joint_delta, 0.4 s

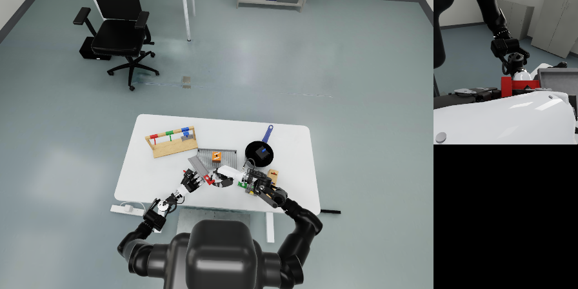R joints 48 -29 35 94 -63 21 -5, 331 37 168, -55 80 -24, 79 60 16, 12, tips -54 121 195, -56 171 188, -63 128 153, -84 130 144, -104 131 134. L joints -5 16 -54 -78 -23 -32 16, 398 119 153, 60 -14 78, 58 -60 -55, 83, tips 38 100 194, 36 202 184, 56 130 159, 76 134 150, 96 137 141. Camera 67 10 1147, 43 2 -90, 7 -100 2

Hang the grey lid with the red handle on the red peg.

R500503499499500499498488t500500500 L502498493464501539474503t500500500i500499500
